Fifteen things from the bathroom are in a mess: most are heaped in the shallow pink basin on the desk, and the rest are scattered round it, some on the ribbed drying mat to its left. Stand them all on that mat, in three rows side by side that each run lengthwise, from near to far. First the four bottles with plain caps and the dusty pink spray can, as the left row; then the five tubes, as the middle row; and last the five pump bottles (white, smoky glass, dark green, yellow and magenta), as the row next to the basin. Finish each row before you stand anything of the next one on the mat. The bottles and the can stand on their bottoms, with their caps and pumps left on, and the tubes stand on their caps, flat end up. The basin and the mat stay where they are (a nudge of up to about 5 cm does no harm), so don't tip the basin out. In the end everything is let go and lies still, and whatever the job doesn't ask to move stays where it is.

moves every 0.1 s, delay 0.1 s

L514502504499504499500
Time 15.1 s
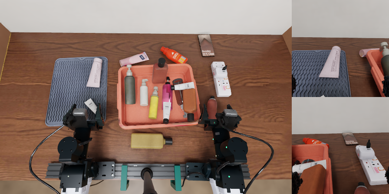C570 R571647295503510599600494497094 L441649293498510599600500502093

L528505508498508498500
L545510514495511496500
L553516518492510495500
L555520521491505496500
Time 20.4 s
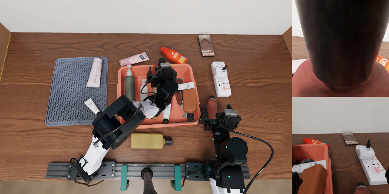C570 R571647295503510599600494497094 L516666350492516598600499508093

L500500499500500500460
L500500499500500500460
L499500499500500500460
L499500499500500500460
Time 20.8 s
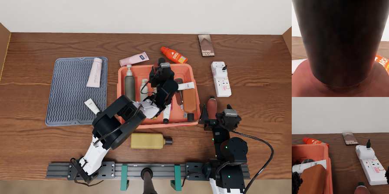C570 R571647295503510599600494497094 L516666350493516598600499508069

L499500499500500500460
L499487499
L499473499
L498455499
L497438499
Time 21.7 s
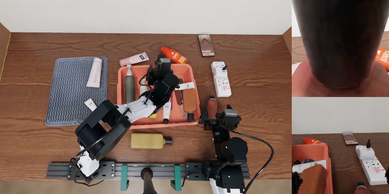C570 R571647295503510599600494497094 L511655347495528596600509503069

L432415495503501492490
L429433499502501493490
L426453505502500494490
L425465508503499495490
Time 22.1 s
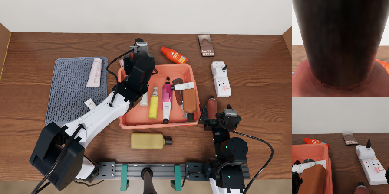C570 R571647295503510599600494497094 L487634346494532595600504505069

L425476511505498495490
L426482513506498496490
L428487516507499496490
L430488517509499497490
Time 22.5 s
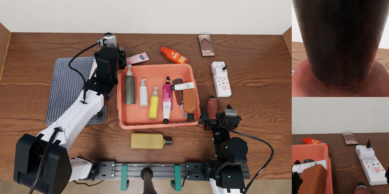C570 R571647295503510599600494497094 L459634351488535593599501513069

L432493520510500498490
L435504522509501499490
L436517524506503500490
L437523524505504501490
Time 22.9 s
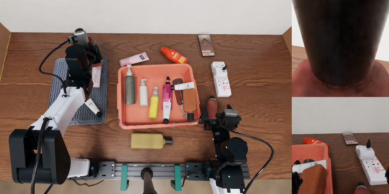C570 R571647295503510599600494497094 L432637357482528594598497520069

L438518524506505502490
L438510525508506503490
L438500528510507504490
L436488533514508505490
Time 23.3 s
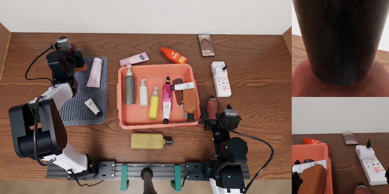C570 R571647295503510599600494497094 L407655363481531593598496522069

L440483532515509506490
L445485529513510507490
L463489522511510506490
L478491517511509506490
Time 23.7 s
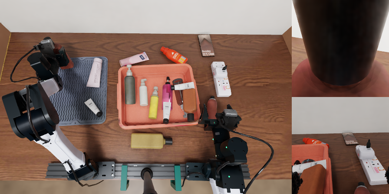C570 R571647295503510599600494497094 L385663369483527595598496519069

L493490513510508506490
L499493512509506505490
L499497509507504504490
L498500507505502503490
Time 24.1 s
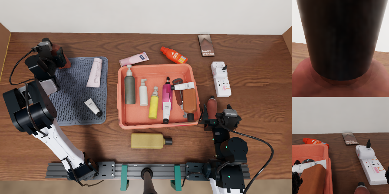C570 R571647295503510599600494497094 L382666372487520597599498513069

L498500505503502502490
L497499505
L497499504
L497499504
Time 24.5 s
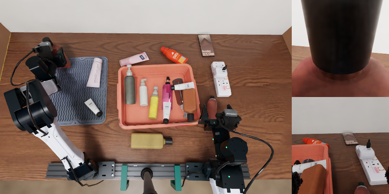C570 R571647295503510599600494497094 L382666372488518598599499512069

L497499504
L497499504
L497499503
L497499502
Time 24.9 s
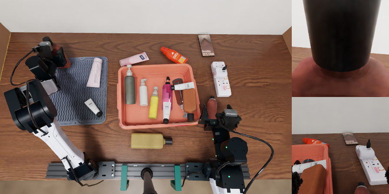C570 R571647295503510599600494497094 L382666373489517598599499511069

L498500501
L498500501
L498500500
hold
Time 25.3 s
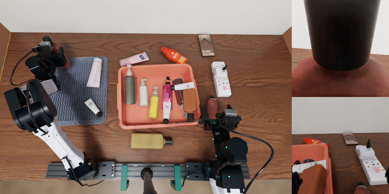C570 R571647295503510599600494497094 L382666373490517598599499510069

L499500500500499500525
L499499500500499500525
L499500500500499500520
L500498499
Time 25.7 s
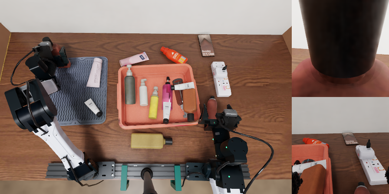C570 R571647295503510599600494497094 L381666374490516598599500511092

L501497499
L501498499
R508492502498502500500 L502496488
R516484504495505501500 L504495477
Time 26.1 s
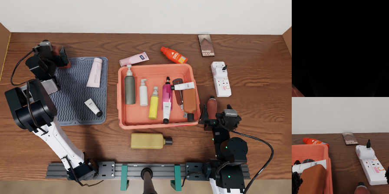C570 R571647295504511599600494497094 L381666374489516598599500511092

R527463503493509503500 L505494463
R532442500495510504500 L504485457
R537429496497511506500 L511476450502500499500
R537427493497511507500 L521474446501500499500
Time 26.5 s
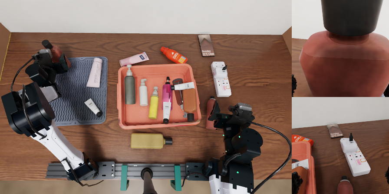C570 R583640295518525595598497482094 L381668363486518597599499514092

R534428493498509509500 L538477441499499495500
R531430495498508511500 L549478440499497492500
R524440497500505511500 L560477446497496487500
R518449499501502511500 L568477455495496483500
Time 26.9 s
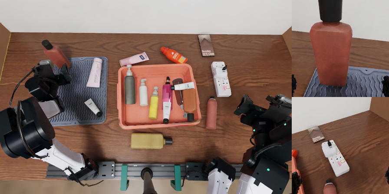C570 R597621292531537587593506464094 L393662344485522596599495516092

R507466500503499507500 L572478463492497480500
R499476502505497503500 L571479467491497479500
R493484502504497501500 L571480470491498479500
R494485501504498500500 L571482470490498480500
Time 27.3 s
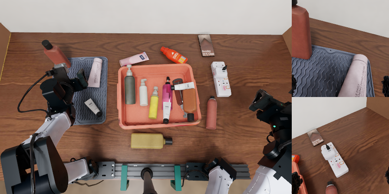C570 R602614292530541586591513462094 L419655333492536593597479516092

R496485500504499500500 L570486471489499482500
R496485500504499500500 L569483474490499484500
R496488500503499499500 L568476479492500487500
R498493500 L568472480493500489500
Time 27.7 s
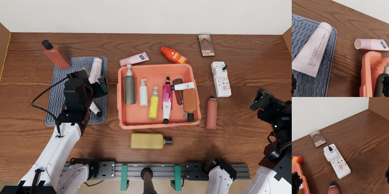C570 R601612292529540587592514463094 L447654323505554584593467515092

R499497500 L568476480493501491500
L569481479494501492500
L569489478495502493500
L568498477495502494500
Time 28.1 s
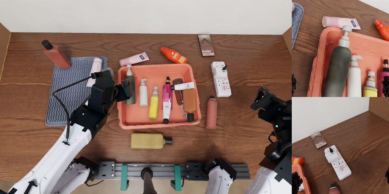C570 R601611292529539587592514463094 L473648316517561577592463509092

L567506475495502495500
L567508475496502496500
L567509475497502496500
L567510475497501496500
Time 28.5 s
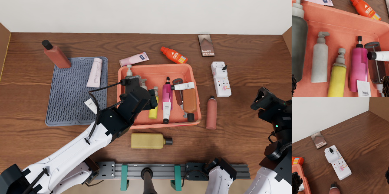C570 R601611292529539587592514463094 L499651308527565571592461501092

L568511475498500495500
L569511476499499494500
L567512477500498494500
L564512478500497494500
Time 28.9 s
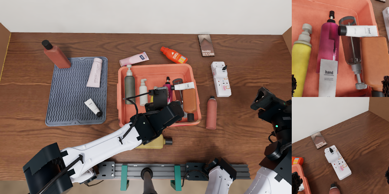C570 R601611292529539587592514463094 L525657299533567566591459495092

L553510482500496494500
L543507485501495494500
L523501493501495495500
L509497498501495496500
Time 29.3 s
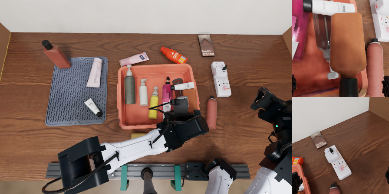C570 R601611292529539587592514463094 L543662292536566566590456495092

L501495501501496497500
L501495501501497498500
L501496501501498498500
L501497500
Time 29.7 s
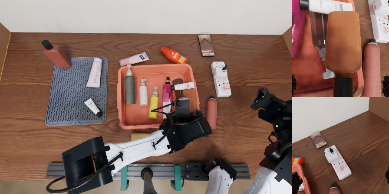C570 R601611292529539587592514463094 L544662292535565567589455497092

L501498500
hold
hold
hold
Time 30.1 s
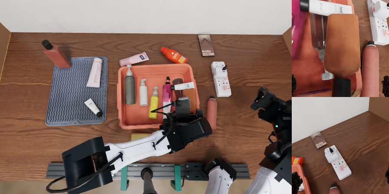C570 R601611292529539587592514463094 L544662293535564568589454498092

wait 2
L505507507499500500500
L509515515
L511523522498500502500
L509528525497501503500
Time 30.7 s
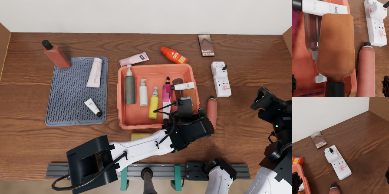C570 R601611292529539587592514463094 L547663295536563569588452498092

L509527526497502502500
L511525523498503502500
L509522519498503502500
L507519515498504502500
